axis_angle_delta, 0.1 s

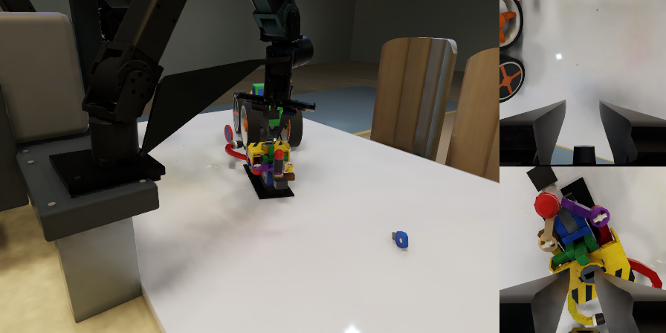R 389 -127 138, 8 18 -98, -60 79 10, 23. L 248 279 223, 42 0 -91, -88 23 -41, 37. Camera -146 -737 383, 56 74 -37, 79 -61 0

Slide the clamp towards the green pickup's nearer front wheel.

right position: -0.1 0.0 -0.1; rotation: 0.13 -0.31 0.94 11.6; gripper: 2.3
left position: 0.0 0.0 0.0; gripper: 3.6
